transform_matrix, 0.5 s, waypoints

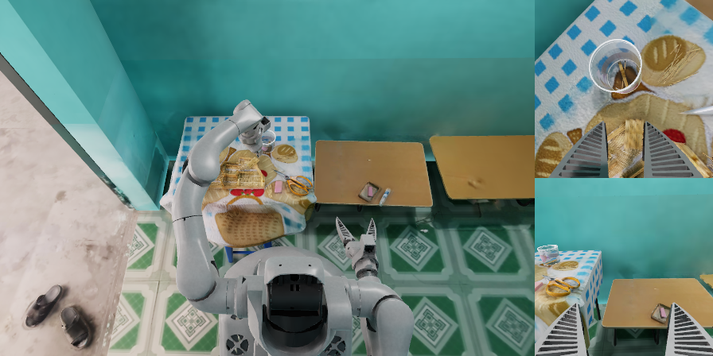R 343 -258 343, 93 -1 -36, -2 -100 -2, 119. L 684 141 321, 28 -1 -96, -67 -72 -19, 52. Camera -154 41 1502, 51 3 -86, 2 -100 -2
right matrix: 0.355 -0.017 0.935 0.343 -0.023 -1.000 -0.009 -0.258 0.935 -0.018 -0.355 0.343; gripper: 0.119
left matrix: 0.687 -0.668 0.284 0.684 -0.695 -0.719 -0.011 0.141 0.212 -0.190 -0.959 0.321; gripper: 0.052

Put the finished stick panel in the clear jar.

left matrix: 0.664 -0.697 0.270 0.673 -0.727 -0.687 0.016 0.147 0.174 -0.206 -0.963 0.312; gripper: 0.053
